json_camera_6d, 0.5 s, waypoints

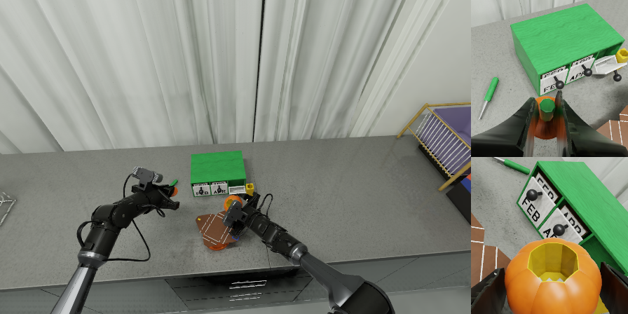R -6 170 824, -55 -23 80, 51 -86 10, 70. L -208 101 742, 34 -18 92, 91 30 -28, 11. Camera 854, 0 -66 -75
{"right": {"position": [-0.006, 0.170, 0.824], "rotation": [-0.663, -0.463, -0.588, 0.506, -0.856, 0.103], "gripper": 0.070}, "left": {"position": [-0.208, 0.101, 0.742], "rotation": [0.227, -0.936, -0.269, 0.913, 0.300, -0.275], "gripper": 0.011}}

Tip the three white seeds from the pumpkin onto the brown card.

{"right": {"position": [-0.036, 0.177, 0.786], "rotation": [-0.858, -0.083, -0.507, 0.153, -0.983, -0.098], "gripper": 0.056}, "left": {"position": [-0.208, 0.101, 0.742], "rotation": [0.226, -0.936, -0.269, 0.913, 0.300, -0.276], "gripper": 0.000}}
